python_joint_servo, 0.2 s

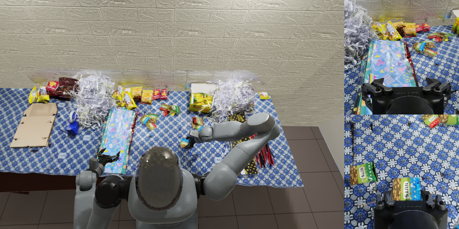R joints 44 45 -127 115 69 -13 -5, 355 -156 72, 14 40 -91, 97 -25 4, 66. L joints 130 -72 -75 -136 -28 32 31, 292 348 178, 77 -20 -60, -25 -97 1, 102. Camera -90 -27 1339, 48 -3 -88, -4 -100 1
right.servo_j([0.770, 0.784, -2.208, 2.015, 1.198, -0.221, -0.092])
right.gripper.move(0.066)
left.servo_j([2.265, -1.258, -1.303, -2.372, -0.491, 0.550, 0.536])
left.gripper.move(0.102)

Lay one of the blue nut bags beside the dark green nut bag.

right.servo_j([0.797, 0.727, -2.285, 2.081, 1.084, -0.182, -0.092])
right.gripper.move(0.064)
